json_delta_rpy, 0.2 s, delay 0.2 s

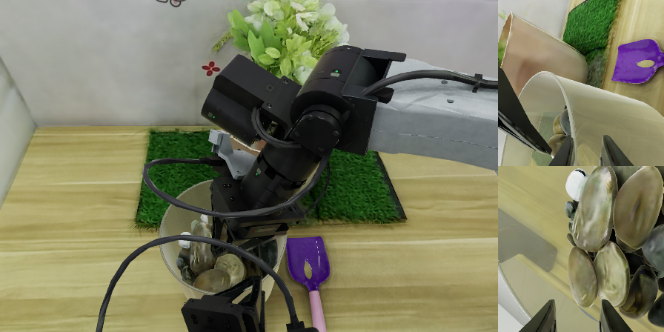R 146 101 156, -24 44 -87, 32 -81 -50, 30. L 90 70 142, 79 -45 -43, -56 -23 -79, 19. Camera -38 96 557, 61 -5 -79, -5 -100 3

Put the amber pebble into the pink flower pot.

{"right": {"position": {"x": -4.5, "y": 3.2, "z": -2.0}, "rotation": {"roll": 0.4, "pitch": -0.4, "yaw": 0.0}, "grip": 0.28}, "left": {"position": {"x": 0.0, "y": -0.5, "z": 0.0}, "rotation": {"roll": -0.3, "pitch": 0.0, "yaw": 0.0}, "grip": 0.15}}
